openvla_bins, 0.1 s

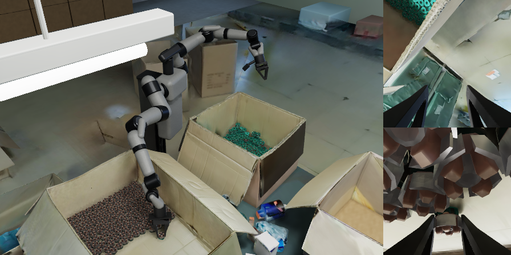R -136 480 1513, 5 99 14, 99 -6 10, 29. L 427 -293 1970, 31 93 20, 10 -24 97, 42. Base. Camera 2072, 0 -83 -56

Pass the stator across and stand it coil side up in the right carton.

128 128 128 128 128 128 72 128 128 128 128 128 128 122 128 128 128
